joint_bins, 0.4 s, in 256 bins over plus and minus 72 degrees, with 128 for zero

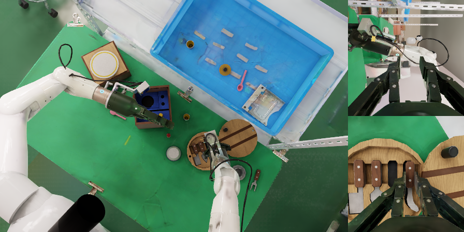R joints 102 -53 -92 65 -95 -51 61, 533 -213 34, 33 22 -92, 81 -56 16, 16. L joints -79 48 68 -54 13 68 -66, 453 -32 329, 23 -97 -1, 0 -1 100, 34. Camera 329 -141 1539, 13 10 -99, 60 -80 0

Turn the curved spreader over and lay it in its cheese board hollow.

127 128 128 127 128 129 127 0 128 128 128 128 128 128 128 94
